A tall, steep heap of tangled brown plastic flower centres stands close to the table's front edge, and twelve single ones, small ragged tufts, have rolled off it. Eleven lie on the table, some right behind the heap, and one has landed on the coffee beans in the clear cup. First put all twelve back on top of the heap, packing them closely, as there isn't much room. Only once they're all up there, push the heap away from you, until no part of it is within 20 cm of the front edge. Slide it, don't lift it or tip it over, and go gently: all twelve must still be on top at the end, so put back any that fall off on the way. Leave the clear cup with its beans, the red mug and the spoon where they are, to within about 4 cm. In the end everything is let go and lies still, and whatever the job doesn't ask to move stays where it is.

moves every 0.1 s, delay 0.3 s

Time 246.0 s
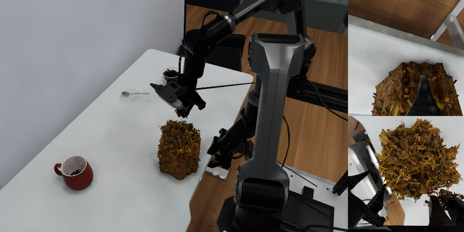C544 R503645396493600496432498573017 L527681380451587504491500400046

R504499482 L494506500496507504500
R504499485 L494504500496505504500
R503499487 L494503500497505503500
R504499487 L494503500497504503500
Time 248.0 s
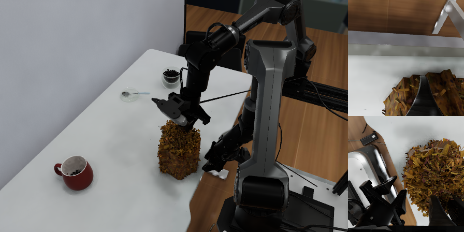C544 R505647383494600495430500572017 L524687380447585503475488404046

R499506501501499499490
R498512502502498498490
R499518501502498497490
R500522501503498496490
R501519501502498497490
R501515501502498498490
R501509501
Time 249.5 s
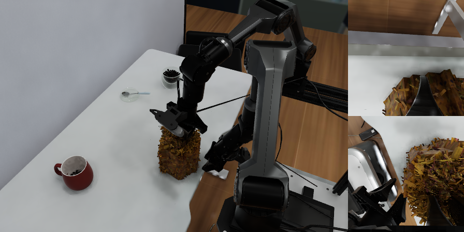C544 R504655383498600497430500571024 L524687380447585503475488404046

R499469504497501504500
R501463507496502505500
R505463511496503505500
R511474524498506503505
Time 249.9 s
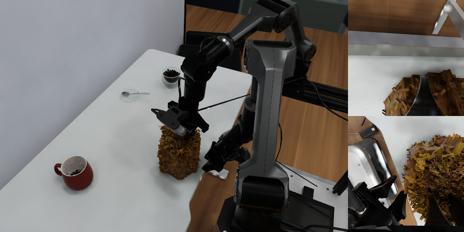C544 R505653383498600497429500570023 L524687380447585503475488404046

R514483534499509501505
R513489537500510500500
R512494540501511499506
R511497542501511499505
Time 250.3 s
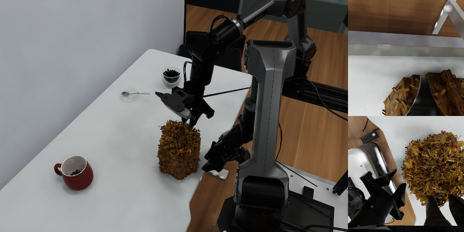C544 R508643387494600495430500572025 L524687380447585503475488404046

R511500544501512498500
R507500535501509499500
R505500535501509499506
R505501538501510500506
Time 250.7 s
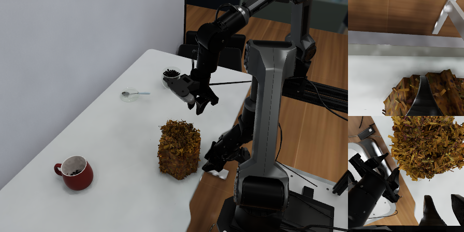C544 R513642400496600497438500579031 L524687380447585503475488404046

R506502544501512500500
R504502535501510500500
R503502535501509500506
R503502539501510500506
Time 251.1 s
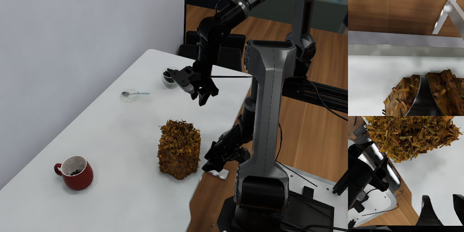C544 R516643411499600498446501584036 L524687380447585503475488404046

R505503545501511500500
R503502537501509500500
R503502537501509500506
R503502539501509500506
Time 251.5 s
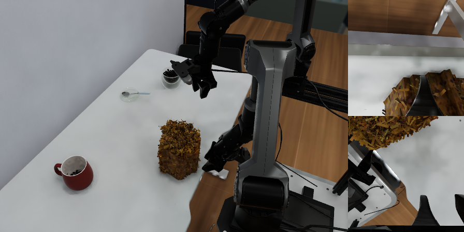C544 R518644423500600499456501590041 L524687380447585503475488404046

R505502545501510500500
R504501536501508501500
R504501537501508501506
R504501540501508501506
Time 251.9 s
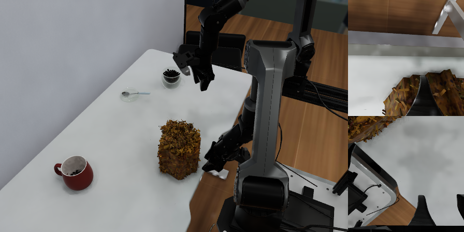C544 R519645435502600499467501594046 L524687380447585503475488404046

R505502546501509500500
R504501537501507500500
R505501537501507501500
R505501538502507501500
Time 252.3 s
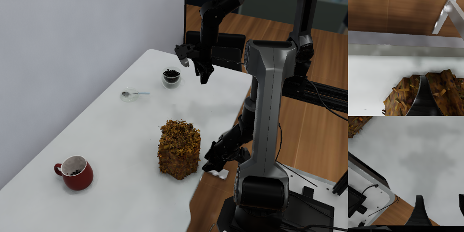C544 R521646446502600499477502597052 L524687380447585503475488404046

R506501539502508501500
R506501535502507501500
R505500526501504501500
R504500521501503501500
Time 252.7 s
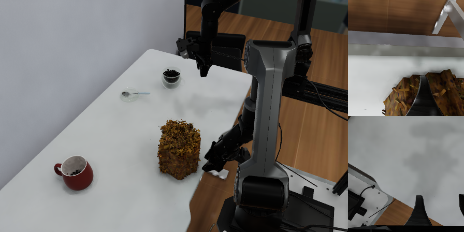C544 R522647458503600498486502599052 L524687380447585503475488404046

R504499519501503501500
R504499517501503501500
R503499515
R503499514501502501500
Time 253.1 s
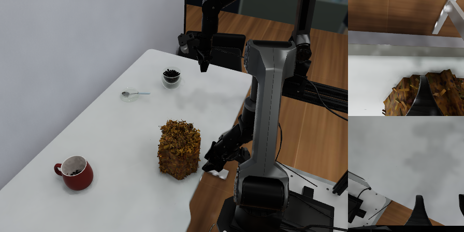C544 R523647465502600498492502600052 L524687380447585503475488404046

R503499513
R503499513501502501500
R503500513
R503500510
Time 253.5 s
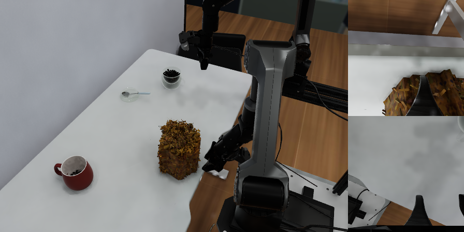C544 R524647469502600498495502600052 L524687380447585503475488404046

R502500507
R502500504
R502499504
R502499504
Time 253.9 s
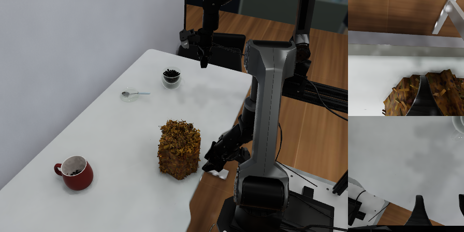C544 R524647472501600498497502600052 L524687380447585503475488404046

R502499504
R502499503
R501499503
hold
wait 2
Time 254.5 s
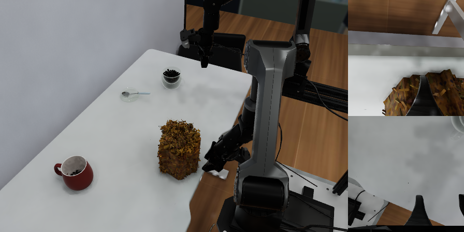C544 R525647472501600499497501600052 L524687380447585503475488404046

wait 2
L497500498498504500500
L495499496497508501500
L492499495496511502500
L489499494495512504500
L487498494495510505500
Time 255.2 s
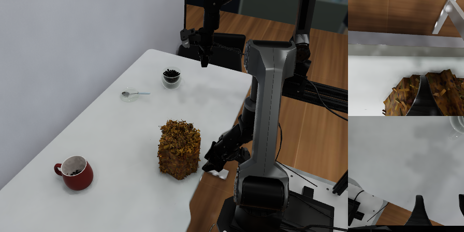C544 R525647473501600499497501600052 L524687380447585504474488404046

L486498495496508505500
L486498497497505505500
L485499498498503506500
L485499499498501506500
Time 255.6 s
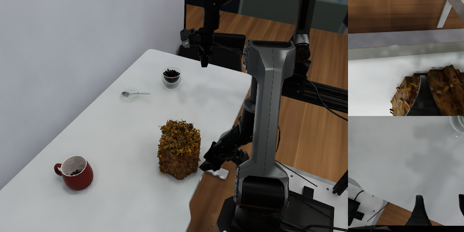C544 R525647473501600499497501600052 L522687381445583507464485408046

L485499502499501506500
L486499503500501505500
L486499506500501504500
L486499507
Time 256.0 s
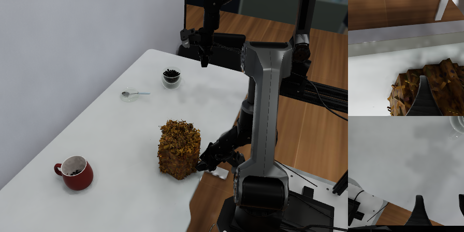C544 R525647473501600499497501600052 L518687380441581507463481409046

L485499507
L484499508500501502500
L482498509
L479498510
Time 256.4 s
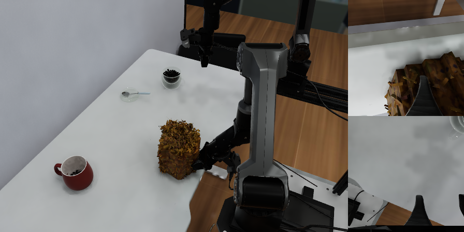C544 R525647473501600499497501600052 L515687381439579506464479409046

L478498511
L475498512
L474498512
L472498513
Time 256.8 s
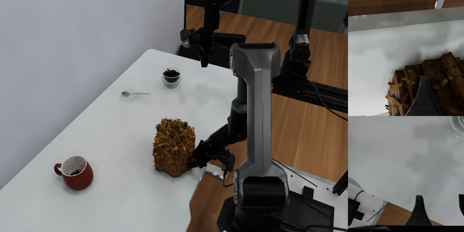C544 R525647473501600499497501600052 L510687383438579506464479409046

L470498514
L469498515501501502500
L469498515
L470498515
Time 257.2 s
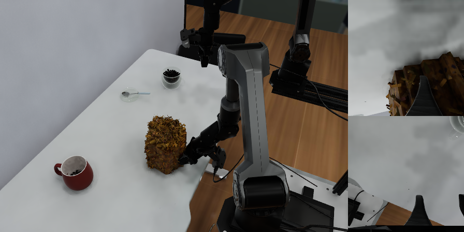C544 R525647473501600499497501600052 L503687387438578506464479409046

L470498515
L470498515
L470499515
L470499515
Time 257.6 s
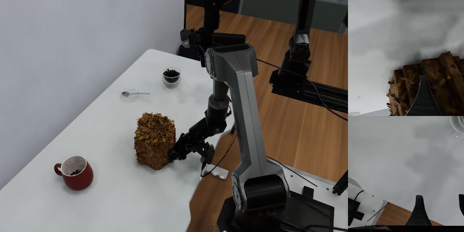C544 R525647473501600499497501600052 L494687391437577507465479409046

L471499515
L471499515
L471498515
L471499514
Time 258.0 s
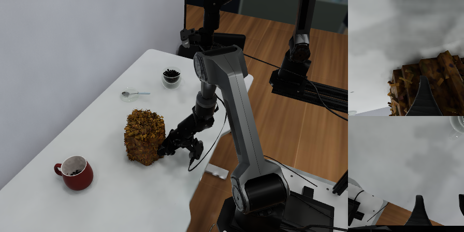C544 R525647473501600499497501600052 L484687396437577507464479409046

L471499514
L474499511
L478499509
L484499507
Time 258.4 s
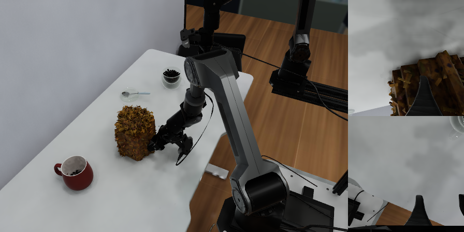C544 R525647473501600499497501600052 L476687401437577508463479410046

L487499505
L491499503
L494499502
L499499500
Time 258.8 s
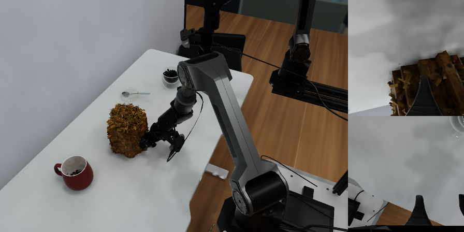C544 R525647473501600499497501600052 L469687403437577507463479410046

L503499498
L512498493
L521496489
L527490487
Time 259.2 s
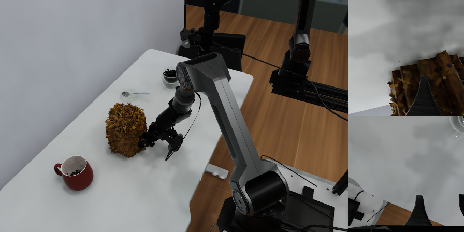C544 R525647473501600499497501600052 L468687404437577507463478410046

L526484489
L518484493
L514478494
L513473493
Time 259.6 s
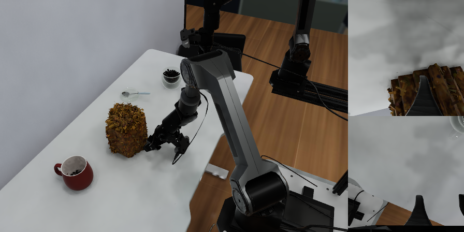C544 R525647473501600499497501600052 L475686400438578506464479409046

L511471493
L509474494
L505484496
L502491496
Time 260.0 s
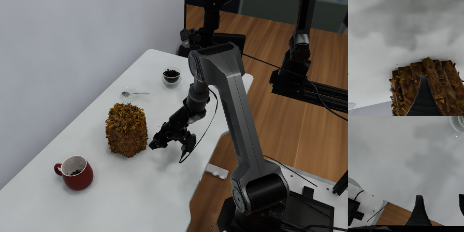C544 R525647473501600499497501600052 L480680398438578508463480409046

L501495497
L501496497
L501496497
L501496498
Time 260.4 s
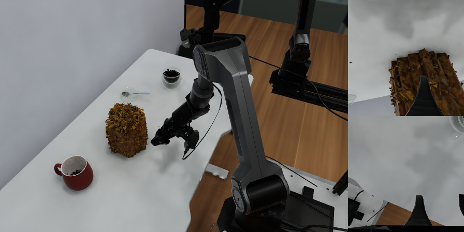C544 R525647473501600499497501600052 L481676398438578508463480409046

L500497498
L500498499
hold
hold
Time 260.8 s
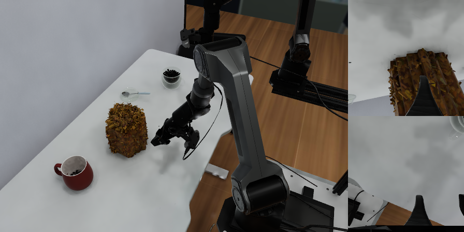C544 R525647473501600499497501600052 L482675397437578508463480409046

hold
hold
hold
hold
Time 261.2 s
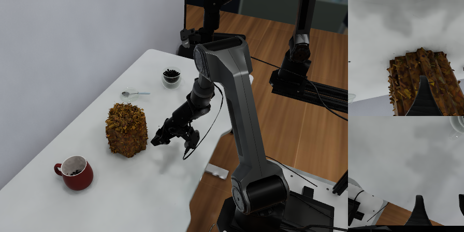C544 R525647473501600499497501600052 L482675397437577508463479409046

hold
hold
hold
hold
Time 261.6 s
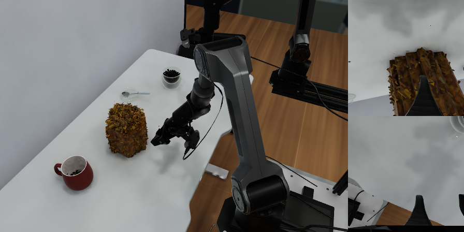C544 R525647473501600499497501600052 L482675397437577508463479409046

hold
hold
hold
hold
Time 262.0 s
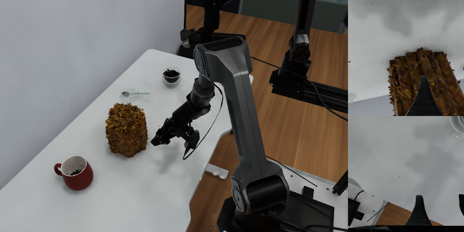C544 R525647473501600499497501600052 L482675397437577508463479409046

done
